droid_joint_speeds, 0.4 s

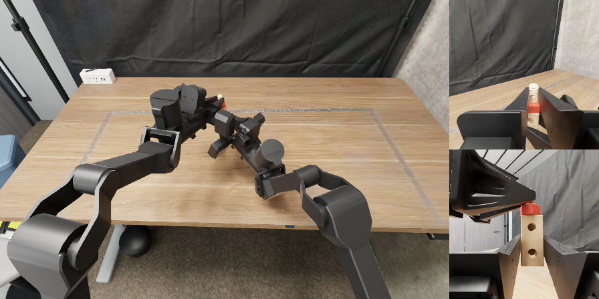R joints 22 146 86 83 -18 9, 562 34 167, 69 62 39, 67 -74 -1, 22. L joints -15 116 78 36 21 0, 558 39 225, 81 -59 -4, -59 -81 1, 9. Camera 21 18 620, 67 1 -74, -1 -100 -2

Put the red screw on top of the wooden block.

[-0.04, -0.26, -0.28, -0.39, 0.00, -0.09, 1.00, 0.02, -0.08, -0.04, -0.03, 0.00, 0.00, 1.00]
